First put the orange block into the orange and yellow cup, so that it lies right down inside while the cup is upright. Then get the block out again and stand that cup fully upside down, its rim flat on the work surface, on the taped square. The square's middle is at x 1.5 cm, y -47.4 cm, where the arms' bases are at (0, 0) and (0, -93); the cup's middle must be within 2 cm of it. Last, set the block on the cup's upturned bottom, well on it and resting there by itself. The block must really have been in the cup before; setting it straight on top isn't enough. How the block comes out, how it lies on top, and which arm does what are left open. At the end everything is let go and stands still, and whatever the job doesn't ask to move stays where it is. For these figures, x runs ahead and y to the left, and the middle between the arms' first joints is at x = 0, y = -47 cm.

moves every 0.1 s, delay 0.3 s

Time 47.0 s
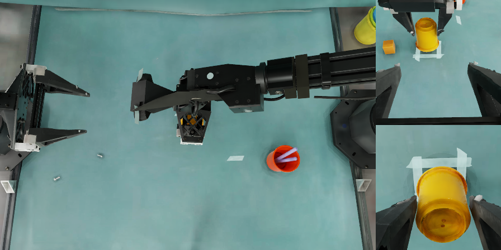C578 R508656286500600501502499600049 L456623283593536499499501400066

R498495500
R498495500
R498495500
R498495499
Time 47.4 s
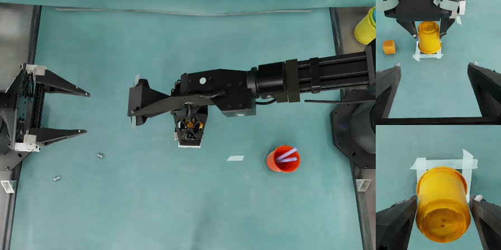C578 R507658285503600501501499600049 L456623283593536499499501400066

R499496499
R500497500
R499497500
R499497500
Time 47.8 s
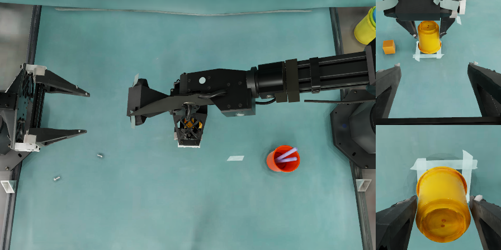C578 R507657285503600501501499600049 L456623283593536499499501400066

R500498500
R500498500
R500498500
R500498500
R500498500
hold
R502501500
R504503499
R506506499
R506506499
R506507500
R504509500
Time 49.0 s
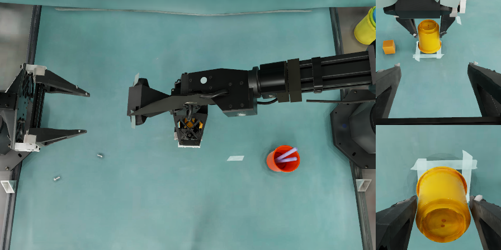C578 R507657285502600501501499600049 L456623283593536499499501400066

R504509500
R504510500
R503511500
R503512500
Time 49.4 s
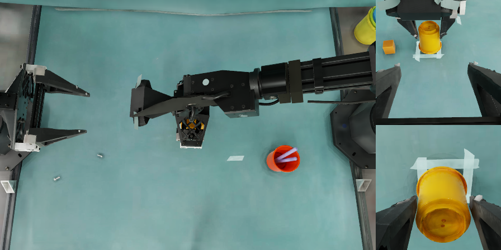C578 R508659285501600501501499600049 L456623283593535499499501400066

R504514500
R505516500
R505516500
R500500500500500500490
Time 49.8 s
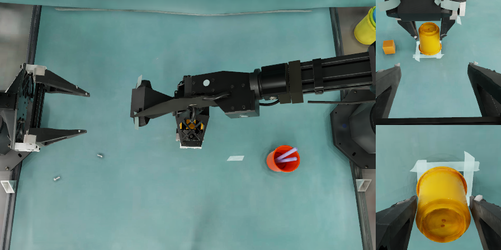C578 R507659285500600501501499600049 L456623283593535499499501400066

R500500500
hold
hold
R501502500500500500515
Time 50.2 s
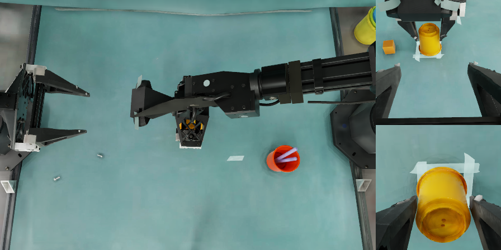C578 R507659285499600501501499600049 L456623283593535499499501400066

R501502500500500500515
R501501500500500499511
hold
hold
hold
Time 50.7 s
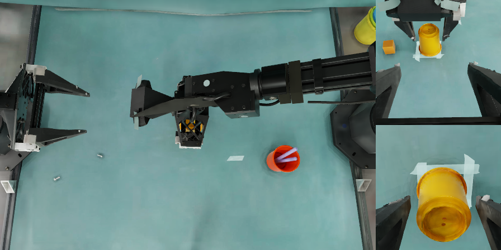C578 R507659285499600501501499600062 L456623283593535499499501400066

hold
R500490500
R500479500
R498462508
R496451515500499502500
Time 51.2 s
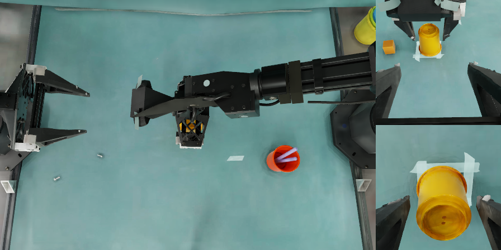C578 R507659285500600501501499600063 L456623283593535499499501400066

R497460528500497501500
R497474541500496501500
R498486541500497500500
R498497539500498500500
